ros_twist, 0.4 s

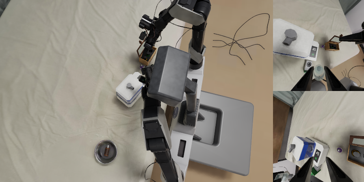R 290 -272 208, 26 59 -77, -2 -79 -61, 28. L 217 -109 235, 17 -47 -86, -22 -87 43, 24. Camera 207 206 1051, 7 -28 -96, -97 -26 0

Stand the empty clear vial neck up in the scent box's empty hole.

right_twist: {linear: {x: -0.012, y: 0.132, z: 0.090}, angular: {x: 0.95, y: 0.37, z: -0.30}}
right_gripper: {position: 0.028}
left_twist: {linear: {x: 0.073, y: 0.058, z: 0.034}, angular: {x: -1.06, y: 0.51, z: 0.52}}
left_gripper: {position: 0.012}
